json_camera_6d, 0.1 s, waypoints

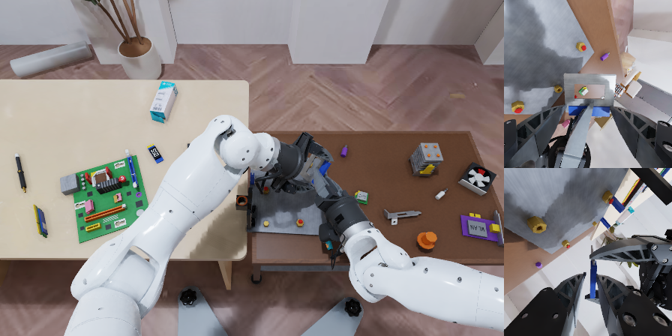R 168 21 799, -31 -69 66, -76 -23 -60, 20. L 157 10 799, 77 24 60, 47 -84 -27, 75. Camera 814, 0 -51 -86
{"right": {"position": [0.168, 0.021, 0.799], "rotation": [-0.565, 0.690, 0.453, -0.764, -0.230, -0.602], "gripper": 0.020}, "left": {"position": [0.157, 0.010, 0.799], "rotation": [-0.442, -0.483, 0.756, 0.467, -0.844, -0.266], "gripper": 0.075}}

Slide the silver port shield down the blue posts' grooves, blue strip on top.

{"right": {"position": [0.167, 0.016, 0.799], "rotation": [-0.566, 0.692, 0.448, -0.762, -0.233, -0.604], "gripper": 0.020}, "left": {"position": [0.157, 0.009, 0.798], "rotation": [-0.441, -0.484, 0.756, 0.468, -0.843, -0.267], "gripper": 0.035}}
